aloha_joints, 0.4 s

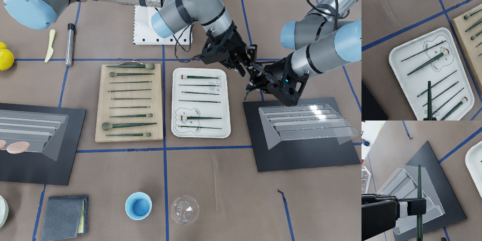R joints 18 -29 74 -51 87 109, 412 261 198, 34 61 -72, -34 -63 -69, 27. L joints -54 -112 -100 -108 -149 -31, 468 265 196, -21 -39 -90, -43 -79 44, 7. Camera 847 -13 808, -40 8 -91, 6 100 6
[-0.948, -1.946, -1.742, -1.886, -2.598, -0.534, 0.08, 0.313, -0.498, 1.295, -0.887, 1.523, 1.905, 0.31]

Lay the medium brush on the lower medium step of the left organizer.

[-0.923, -1.906, -1.752, -1.922, -2.513, -0.469, 0.00, 0.312, -0.499, 1.295, -0.888, 1.524, 1.905, 0.31]
